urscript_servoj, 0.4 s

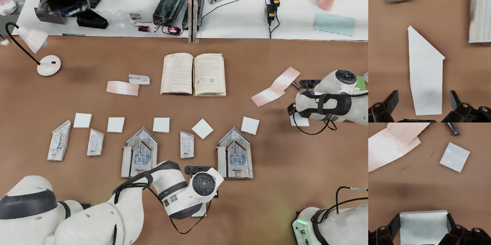R joints 10 13 -9 -141 11 156 -12, 498 -514 63, 6 4 -100, 7 -100 -3, 77. L joints -117 29 37 -121 -27 140 -62, 100 -38 69, 0 1 -100, 1 -100 -1, 87. Camera 1 4 1129, 38 2 -93, 3 -100 -1
servoj([0.1778, 0.2264, -0.1508, -2.4569, 0.1907, 2.7245, -0.2007]) # right
rq_move(32) # right
servoj([-2.0474, 0.5108, 0.6415, -2.1049, -0.4761, 2.4430, -1.0860]) # left
rq_move(0) # left

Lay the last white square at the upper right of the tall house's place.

servoj([0.1710, 0.2215, -0.1987, -2.5156, 0.1371, 2.7301, -0.1386]) # right
rq_move(148) # right
